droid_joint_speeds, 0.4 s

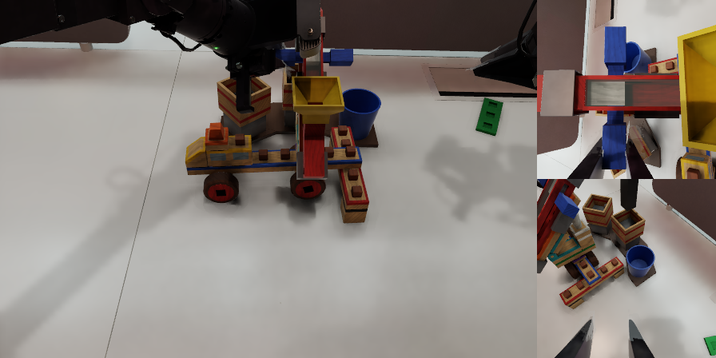R joints -7 89 84 -51 -43 -47, 391 -230 231, 45 64 -62, 81 -58 -2, 26. L joints -29 103 92 -30 11 67, 428 21 212, 51 -55 -66, -80 -1 -60, 16. Camera -74 40 533, 68 -2 -74, 0 -100 2

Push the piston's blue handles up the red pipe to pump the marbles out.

[0.00, 0.00, 0.00, 0.00, 0.00, 0.00, 0.69, 0.02, 0.05, 0.12, -0.07, 0.01, 0.01, 1.00]
